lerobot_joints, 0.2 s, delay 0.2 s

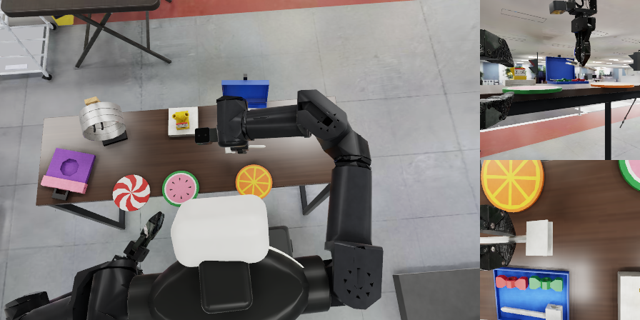R joints -97 -14 113 -93 -71 73 9, 449 -74 102, 14 -10 -98, 99 -7 15, 10. L joints 14 63 -58 -89 -49 8 64, 250 234 43, 80 -60 -1, -1 1 -100, 37. Camera 38 -32 1269, 30 -2 -95, -11 -99 -1
{"right_j1.pos": -96.8, "right_j2.pos": -13.6, "right_j3.pos": 112.7, "right_j4.pos": -93.0, "right_j5.pos": -71.1, "right_j6.pos": 73.2, "right_j7.pos": 9.5, "right_grip.pos": 11, "left_j1.pos": 14.0, "left_j2.pos": 62.8, "left_j3.pos": -58.1, "left_j4.pos": -89.2, "left_j5.pos": -49.3, "left_j6.pos": 7.5, "left_j7.pos": 63.6, "left_grip.pos": 40}

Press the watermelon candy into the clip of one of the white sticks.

{"right_j1.pos": -102.6, "right_j2.pos": -8.5, "right_j3.pos": 122.1, "right_j4.pos": -98.1, "right_j5.pos": -61.2, "right_j6.pos": 67.3, "right_j7.pos": 21.2, "right_grip.pos": 0, "left_j1.pos": 14.0, "left_j2.pos": 62.8, "left_j3.pos": -58.1, "left_j4.pos": -89.2, "left_j5.pos": -49.3, "left_j6.pos": 7.5, "left_j7.pos": 63.6, "left_grip.pos": 39}
